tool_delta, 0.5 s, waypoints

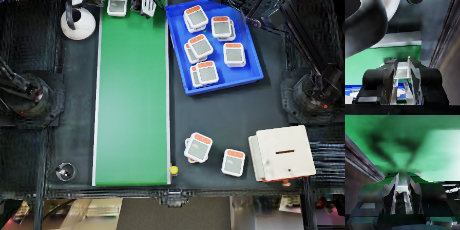R -135 926 628, -71 70 4, -5 0 -100, 11. L -244 914 640, 53 85 -3, 7 -1 100, 14. Camera 989, 0 97 24, 100 0 0

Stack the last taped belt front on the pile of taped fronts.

R498498506500499499499 L503494512501500499501
